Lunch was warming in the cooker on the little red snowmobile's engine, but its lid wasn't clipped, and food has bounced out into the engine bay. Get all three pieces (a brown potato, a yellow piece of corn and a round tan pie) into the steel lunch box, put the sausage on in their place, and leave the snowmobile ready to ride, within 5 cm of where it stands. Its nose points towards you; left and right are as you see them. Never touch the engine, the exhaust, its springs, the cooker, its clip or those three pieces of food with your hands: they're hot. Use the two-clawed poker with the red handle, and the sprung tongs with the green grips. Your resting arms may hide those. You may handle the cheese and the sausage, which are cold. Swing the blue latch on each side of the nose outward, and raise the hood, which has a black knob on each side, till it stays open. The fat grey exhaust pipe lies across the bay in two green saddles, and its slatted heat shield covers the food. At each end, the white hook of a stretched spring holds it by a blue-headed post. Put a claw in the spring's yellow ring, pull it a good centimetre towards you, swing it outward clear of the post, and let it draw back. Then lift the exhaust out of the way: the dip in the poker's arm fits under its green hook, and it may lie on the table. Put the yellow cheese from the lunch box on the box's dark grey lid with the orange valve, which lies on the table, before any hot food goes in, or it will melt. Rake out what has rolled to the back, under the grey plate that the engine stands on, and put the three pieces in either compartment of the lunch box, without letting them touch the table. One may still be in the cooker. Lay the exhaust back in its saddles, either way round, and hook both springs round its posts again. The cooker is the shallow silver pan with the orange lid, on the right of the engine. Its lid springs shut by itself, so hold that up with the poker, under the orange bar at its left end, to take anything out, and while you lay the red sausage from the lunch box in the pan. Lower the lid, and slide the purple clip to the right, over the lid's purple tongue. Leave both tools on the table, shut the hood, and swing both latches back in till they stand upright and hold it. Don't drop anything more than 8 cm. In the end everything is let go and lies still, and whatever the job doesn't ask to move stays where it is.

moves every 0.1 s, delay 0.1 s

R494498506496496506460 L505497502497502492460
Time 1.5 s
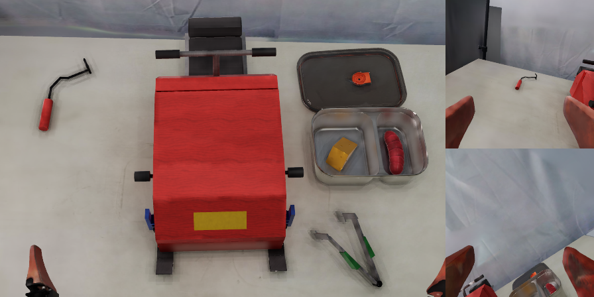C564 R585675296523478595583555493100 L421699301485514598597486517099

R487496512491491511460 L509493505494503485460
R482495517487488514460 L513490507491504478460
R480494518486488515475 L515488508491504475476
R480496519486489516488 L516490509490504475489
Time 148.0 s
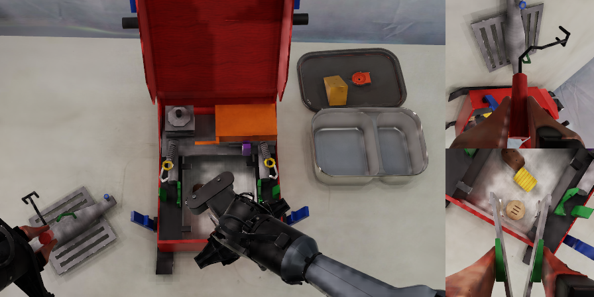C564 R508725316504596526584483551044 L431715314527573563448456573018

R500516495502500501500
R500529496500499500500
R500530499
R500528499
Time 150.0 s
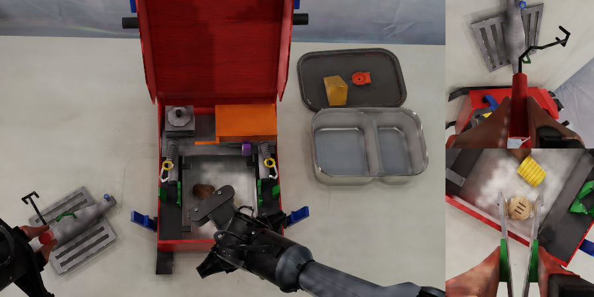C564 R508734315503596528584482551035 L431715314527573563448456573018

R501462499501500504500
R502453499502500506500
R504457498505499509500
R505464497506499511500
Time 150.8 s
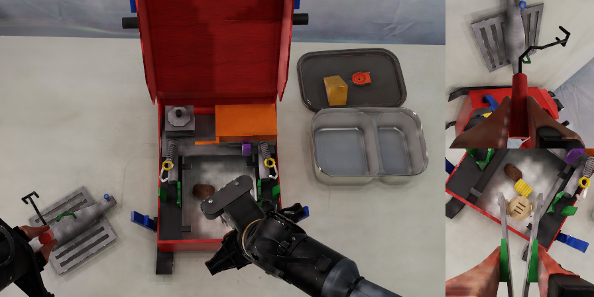C564 R510716314491593536585489551035 L431715314527573563448456573018

R499496501501500502500
R499497502
R500497502
R500497501
R500497501
R500497501
R500497502
R500497502
R500497501
R500497501
R500497501
R499497501
R500497501
R500498501
R500498501
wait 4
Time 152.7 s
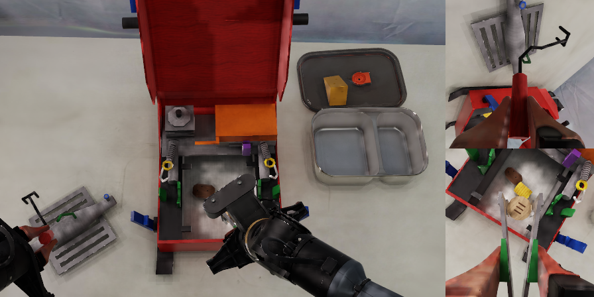C564 R510715314489592537585490551035 L431715314527573563448456573018

hold
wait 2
R502479501
R504458503499501501500
R513467513499505501500
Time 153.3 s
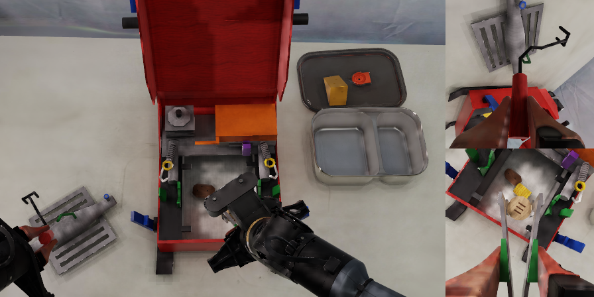C564 R510710314489592536586490551035 L431715314527573563448456573018

R521487522498508501500
R526508526497509500500
R527511530497509500500
R526510533498510501500
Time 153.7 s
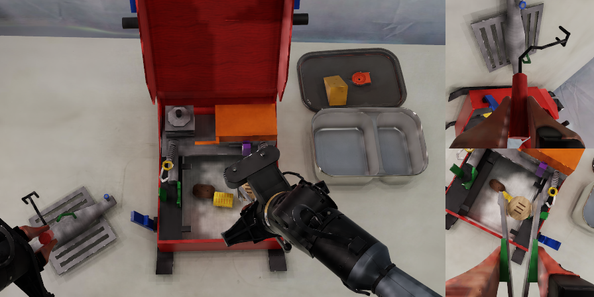C564 R517706321490592537590493543035 L431715314527573563448456573018

R523508532499509502500
R523508532499509502500
R524508533499509502500
R523507532499509502500
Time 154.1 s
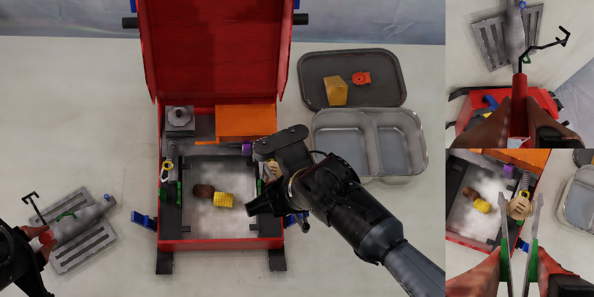C564 R526709331493593536594495533035 L431715314527573563448456573018

R524507533499510502500
R524507534499510502500
R523507533500509502500
R525509532499509502500
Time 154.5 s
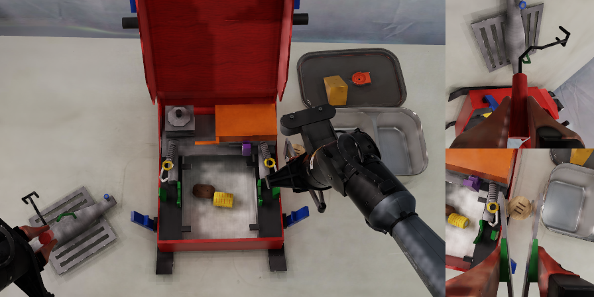C564 R536712341495594535598497521035 L431715314527573563448456573018

R526509532498510502500
R525509530498509501500
R525509530498509501500
R526511530497510501500
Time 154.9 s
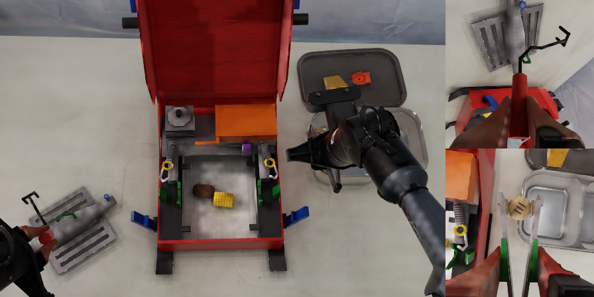C564 R545715351498594534599499510035 L431715314527573563448456573018

R525511529497509502500
R520520525494508501500
R515529521492506501500
R508537514490503500500
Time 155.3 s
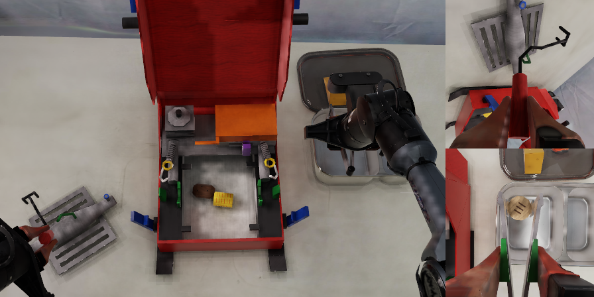C564 R553720360500595531600500500035 L431715314527573563448456573018

R503541508490501500500
R500535503493500500500
R499529500496500500500
R499516501
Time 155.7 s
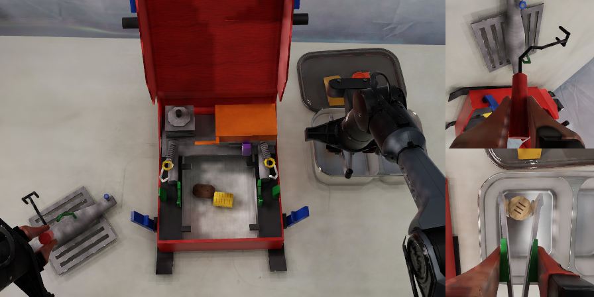C564 R555732362500597522600500498035 L431715314527573563448456573018

R499510500
R499506500
R499505499
R499505499499500500514
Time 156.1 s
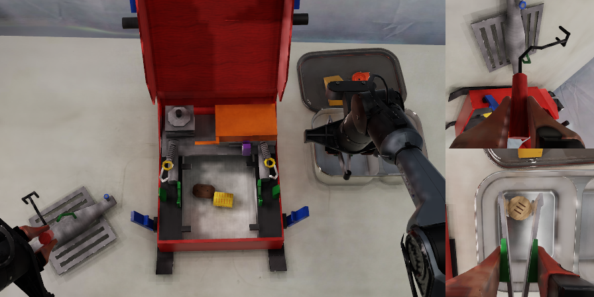C564 R555734363500597523600500498035 L431715314527573563448456573018

R499505499499500500507
R499505499
R499505499
R499505498
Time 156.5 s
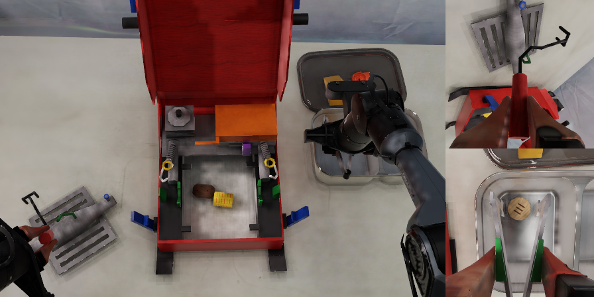C564 R555734363500597523600500498044 L431715314527573563448456573018

R500504498
R499504499
R499481500
R498459500501500501500
R493447495505494499500
R488443489509489498500
